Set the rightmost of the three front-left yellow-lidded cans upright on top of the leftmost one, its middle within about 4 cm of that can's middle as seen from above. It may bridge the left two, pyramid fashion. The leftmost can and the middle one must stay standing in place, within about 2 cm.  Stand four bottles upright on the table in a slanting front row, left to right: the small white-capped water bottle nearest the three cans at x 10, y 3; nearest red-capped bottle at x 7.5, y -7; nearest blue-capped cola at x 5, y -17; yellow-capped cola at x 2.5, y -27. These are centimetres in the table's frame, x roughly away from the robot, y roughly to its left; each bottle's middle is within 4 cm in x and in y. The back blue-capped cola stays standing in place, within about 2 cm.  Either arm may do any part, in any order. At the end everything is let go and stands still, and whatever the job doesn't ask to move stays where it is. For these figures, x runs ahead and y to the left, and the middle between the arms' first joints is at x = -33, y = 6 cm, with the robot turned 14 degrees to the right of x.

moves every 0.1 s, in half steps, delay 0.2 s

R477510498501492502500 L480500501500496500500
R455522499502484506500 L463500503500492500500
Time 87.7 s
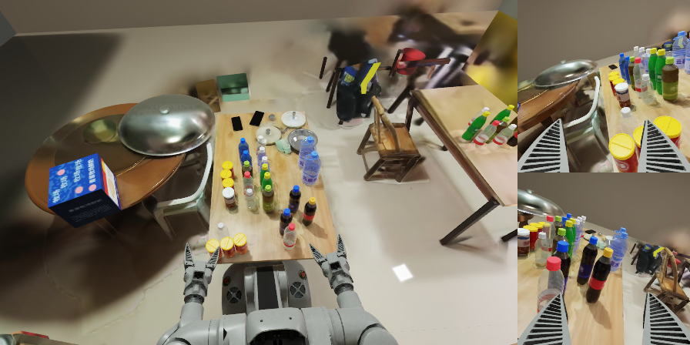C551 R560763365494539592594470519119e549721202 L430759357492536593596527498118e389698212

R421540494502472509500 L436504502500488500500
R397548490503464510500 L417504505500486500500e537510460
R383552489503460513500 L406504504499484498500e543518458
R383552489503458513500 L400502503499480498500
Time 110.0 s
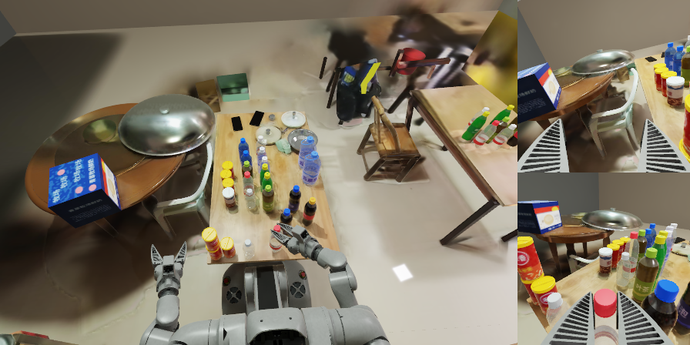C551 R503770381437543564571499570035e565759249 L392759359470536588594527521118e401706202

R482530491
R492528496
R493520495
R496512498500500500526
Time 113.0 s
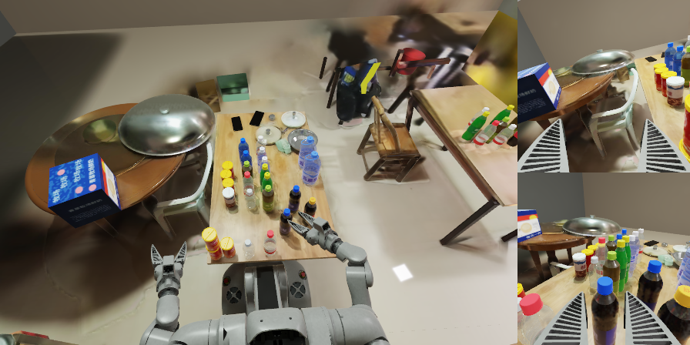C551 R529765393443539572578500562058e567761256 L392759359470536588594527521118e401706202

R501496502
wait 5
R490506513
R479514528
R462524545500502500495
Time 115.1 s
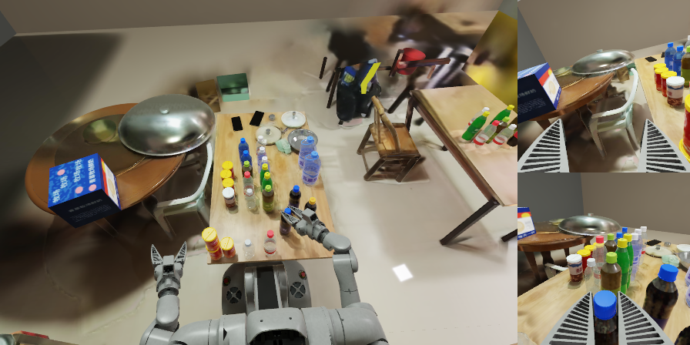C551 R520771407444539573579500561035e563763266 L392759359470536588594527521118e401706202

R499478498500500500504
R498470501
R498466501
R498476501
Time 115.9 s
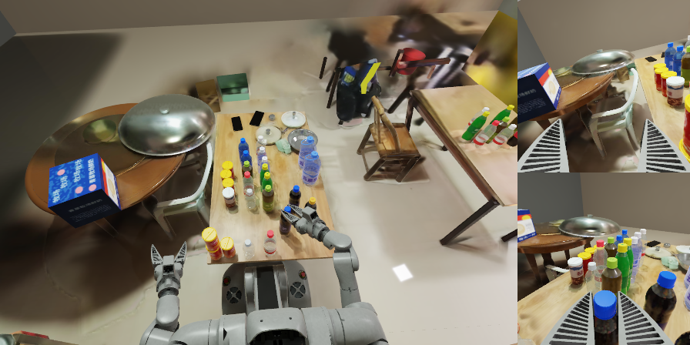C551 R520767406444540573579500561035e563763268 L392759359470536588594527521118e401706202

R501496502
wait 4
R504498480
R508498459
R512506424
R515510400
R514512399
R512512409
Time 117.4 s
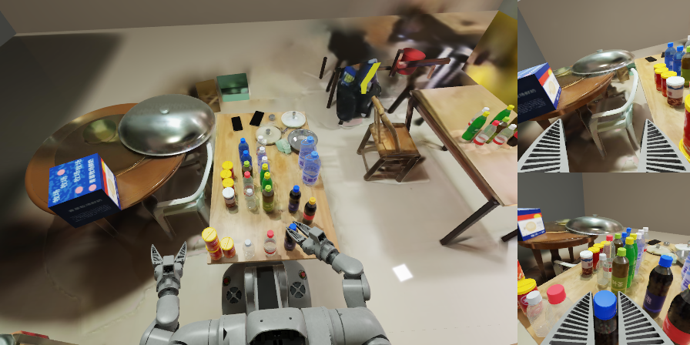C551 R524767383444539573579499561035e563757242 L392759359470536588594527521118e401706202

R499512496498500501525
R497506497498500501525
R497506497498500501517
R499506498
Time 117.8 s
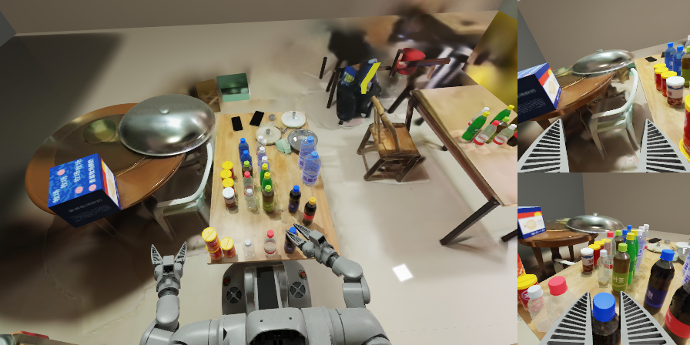C551 R525770382444539573579499561049e562756239 L392759359470536588594527521118e401706202

R499506498
R497508497
R499506498
R499504498
R499504498
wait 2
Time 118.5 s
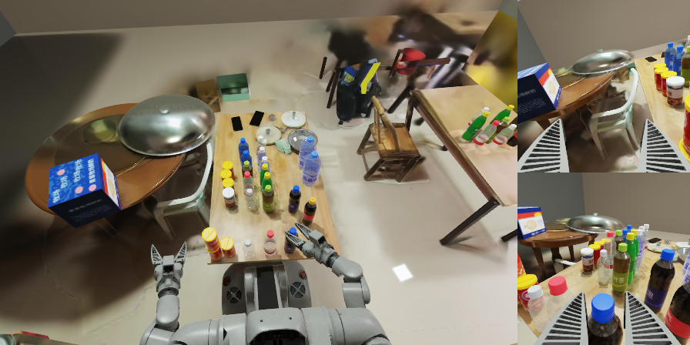C551 R525771382444539573579500561058e562755238 L392759359470536588594527521118e401706202

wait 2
R511490482
R523480465
R553470463502504499500
R572464468
R586470508502508499500
R590480547500514497500
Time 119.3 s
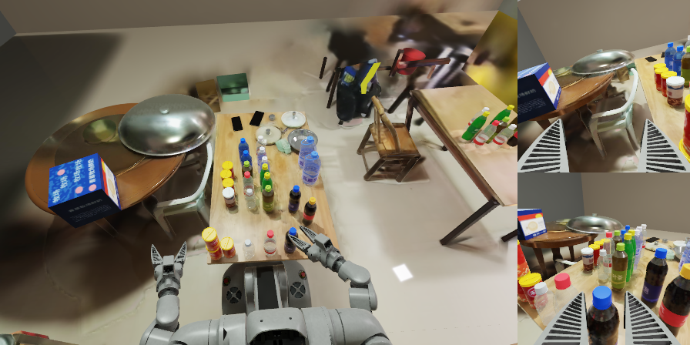C551 R531767376444539573579501561058e563754236 L392759359470536588594527521118e401706202

R583488585502516499500
R572488604503516500500
R567488613504516499500
R567486613503516497500
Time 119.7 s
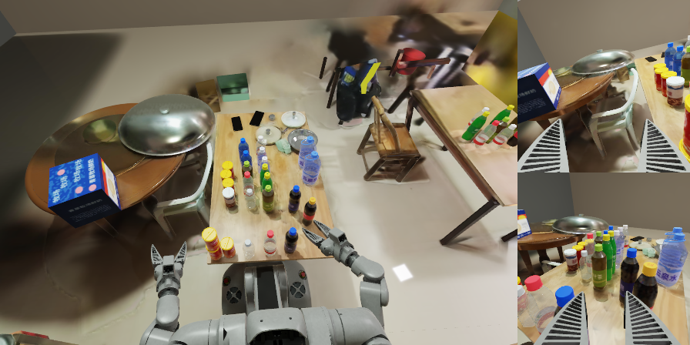C551 R547765385450540577584501554058e566757245 L392759359470536588594527521118e401706202

R552488589503512497500
R540488568502510499500
R523492536
R510492515
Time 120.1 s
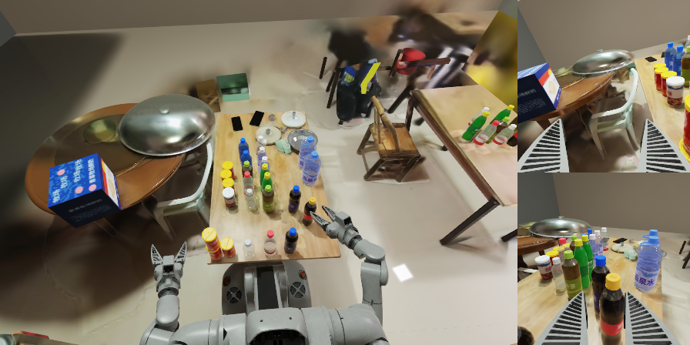C551 R558764404458539582589501545058e569762262 L392759359470536588594527521118e401706202

R504496505
R505498503
R505498503
R505496503
R503496503
hold
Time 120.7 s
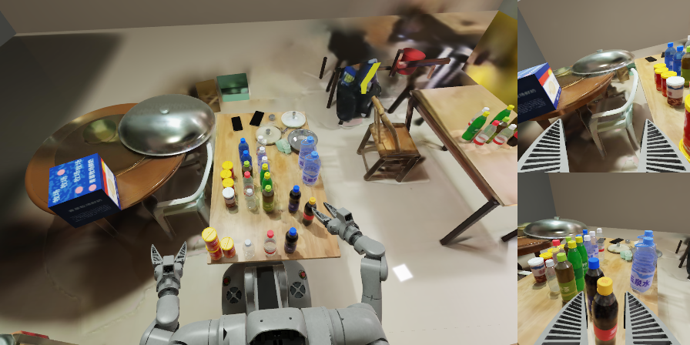C551 R560763407460539583590500544058e569762266 L392759359470536588594527521118e401706202

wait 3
R493508516
R485514531
R476522552503500500495
R470524567503500500495
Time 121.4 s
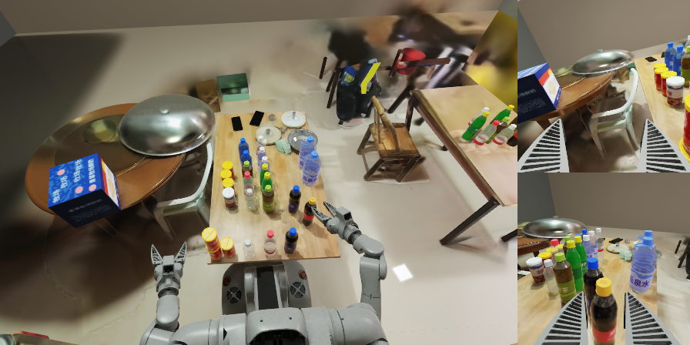C551 R559764409460540583590500544058e569762267 L392759359470536588594527521118e401706202

R474522562503498500492
R479514549
R491506526502500499493
R496498508500500500495
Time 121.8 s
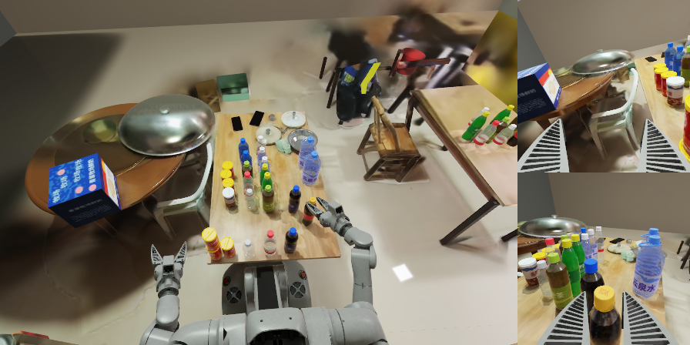C551 R554770419459539583590500544050e567763274 L392759359470536588594527521118e401706202

R500496500500500500488
R499498498500500500488
R499498498500500500488
R499498498500500500488
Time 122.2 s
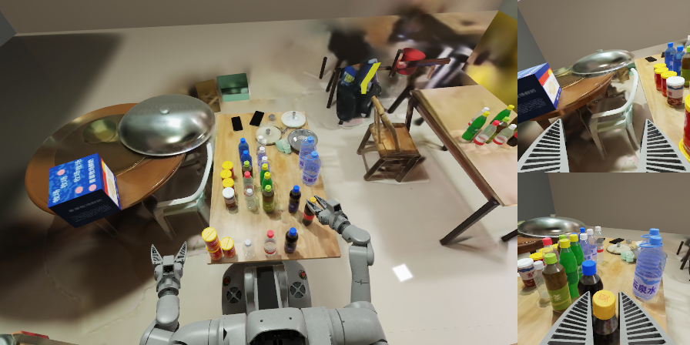C551 R553770422460539583590499544038e567763276 L392759359470536588594527521118e401706202

R499498498500500500494
R499498498500500500494
R500488500501500502494
R500476500501500502504
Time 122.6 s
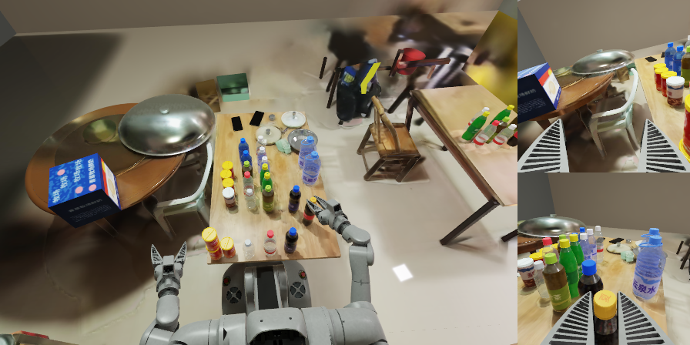C551 R553770421460539583590500544036e567763276 L392759359470536588594527521118e401706202

R500468500
R501464502
R504474502
R504486502
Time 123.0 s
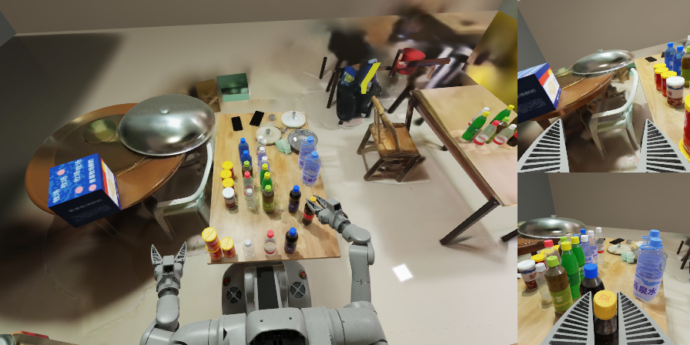C551 R553767421460539583590500544036e567762277 L392759359470536588594527521118e401706202

R504492502
R503492500
R503492500
R503494500
R501496502
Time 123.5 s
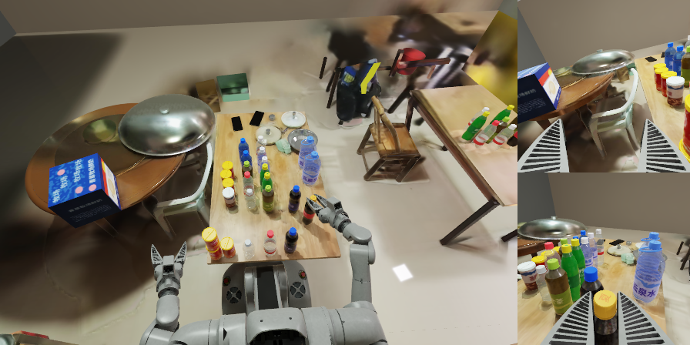C551 R553765421460539583590500544036e567762278 L392759359470536588594527521118e401706202

hold
hold
hold
hold
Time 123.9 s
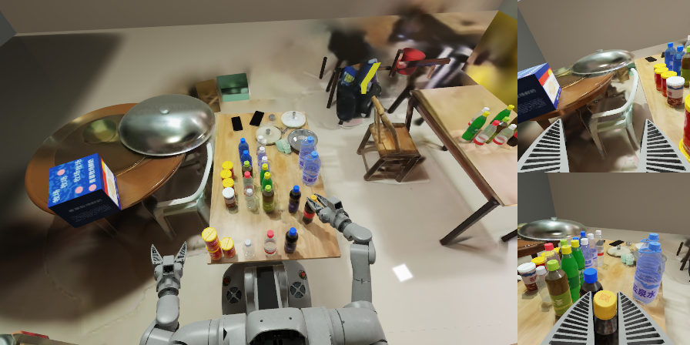C551 R553765421460539583590500544036e567762277 L392759359470536588594527521118e401706202

R499500480
R498500460
R495506426
R492510401
R492514386
R490514380
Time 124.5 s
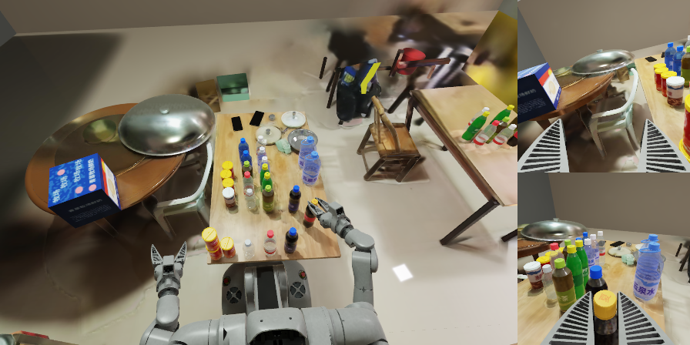C551 R553763412460538583590499544036e566762268 L392759359470536588594527521118e401706202

R490514390
R491514400
R495524433
R496534459
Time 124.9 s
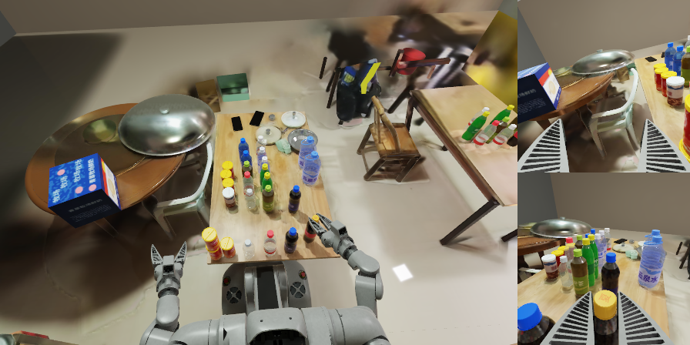C551 R552764391460538583590499544036e562759247 L392759359470536588594527521118e401706202

R500530482
R499524493
R496512498499500498525
R496506498499500498525
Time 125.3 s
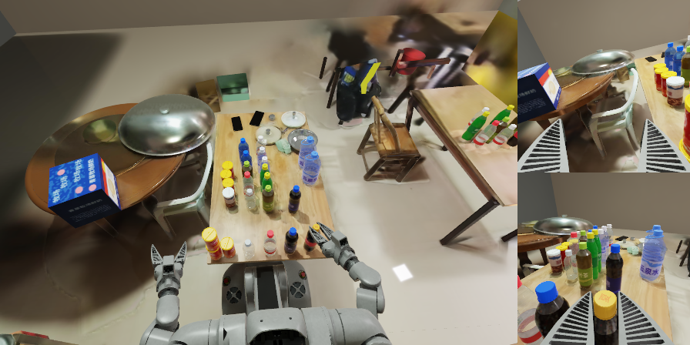C551 R552769384460538583590500544036e558755237 L392759359470536588594527521118e401706202

R496506498500500500516
R497510497
R497510497
R497510497
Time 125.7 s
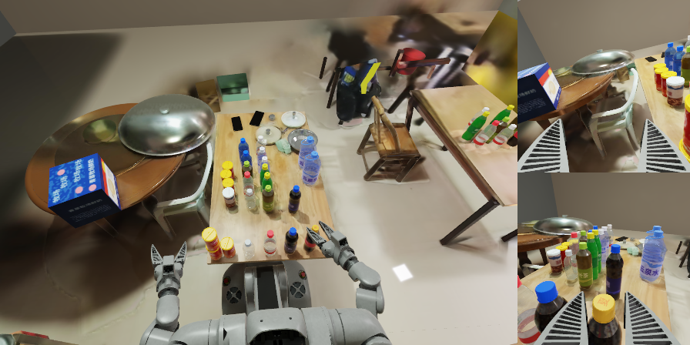C551 R551768384460538583590499544058e558754236 L392759359470536588594527521118e401706202

R500508497
R499506498
R500502500
hold
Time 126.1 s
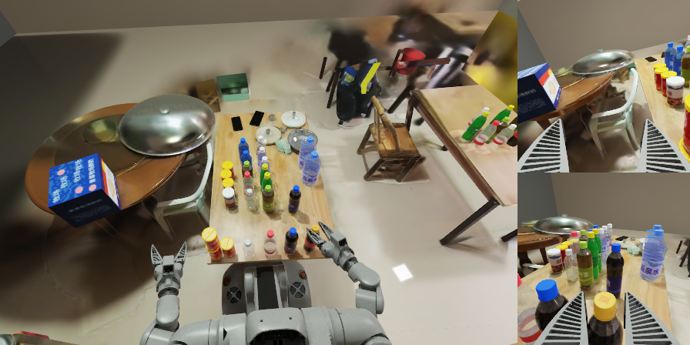C551 R551769384460538583590499544058e558754236 L392759359470536588594527521118e401706202

hold
R508490488504500502500
R515478474508500504500
R521474469510500505507
R524474469510500505507
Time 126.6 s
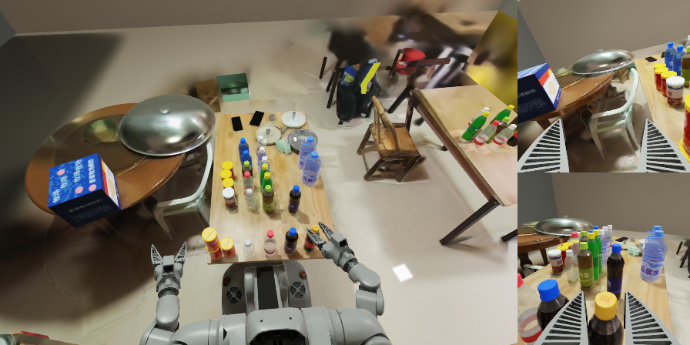C551 R552768382459536584590499544058e556753234 L392759359470536588594527521118e401706202

R525474474510500505520
R525476476510500505517
R527478480510500505519
R528478481508500504511e513486478
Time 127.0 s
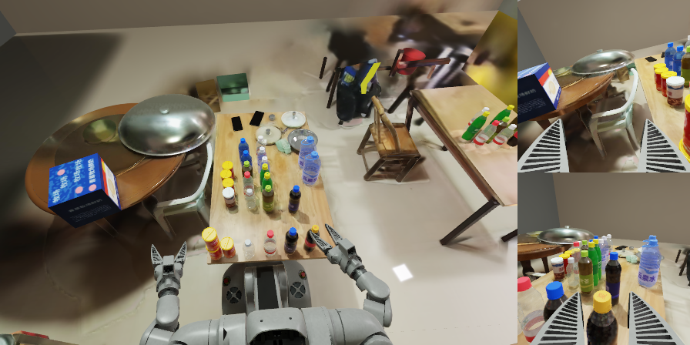C551 R556763377458529586590500544075e554750229 L392759359470536588594527521118e401706202

R530474480508500504506e519486476
R530476477508500504500
R520486486507500502500
R509494495
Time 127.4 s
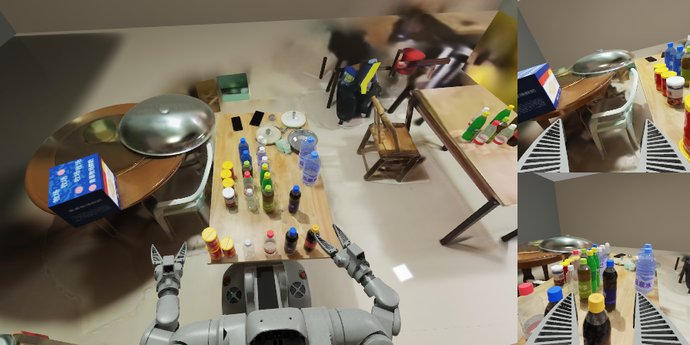C551 R561758373457523587590500544089e555748226 L392759359470536588594527521118e401706202

R502496499
hold
R502496499
R502496499
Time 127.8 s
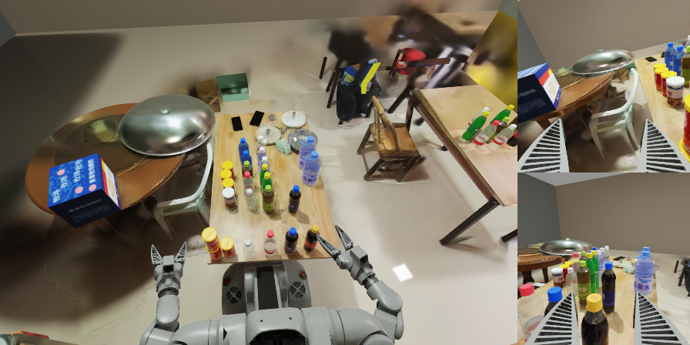C551 R563757372457521588590500544089e554748225 L392759359470536588594527521118e401706202

hold
hold
hold
hold
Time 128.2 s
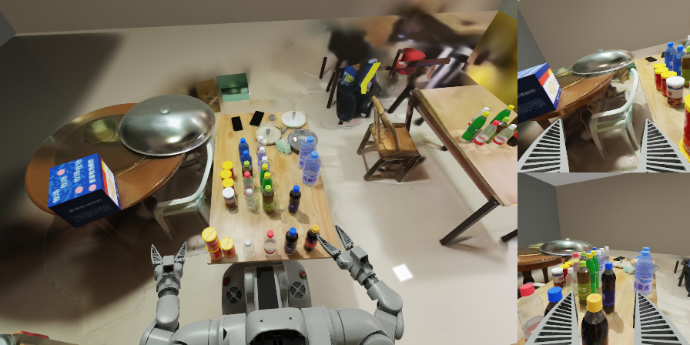C551 R563757372457520588590500544089e554747225 L392759359470536588594527521118e401706202

hold
hold
hold
hold
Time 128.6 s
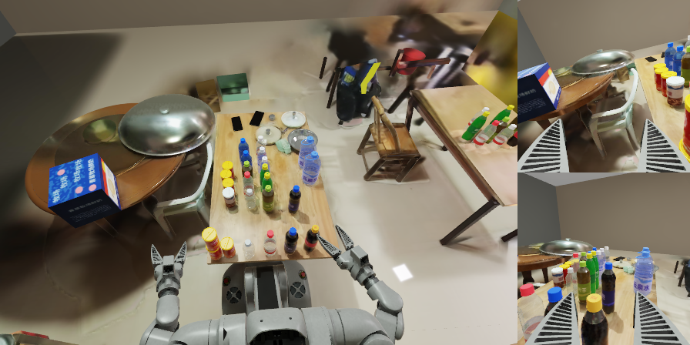C551 R563757372457520588590499544089e554747225 L392759359470536588594527521118e401706202

hold
hold
hold
hold
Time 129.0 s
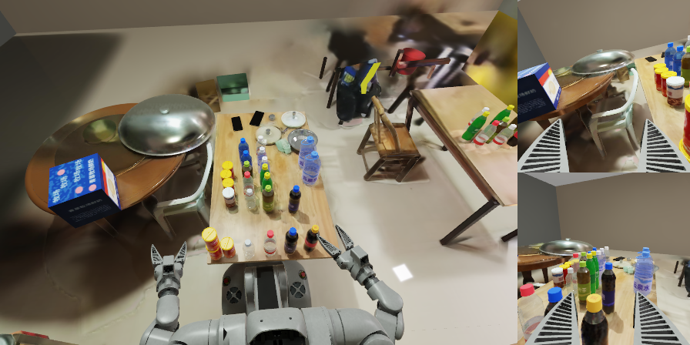C551 R563757372457520588590499544089e554747225 L392759359470536588594527521118e401706202

done
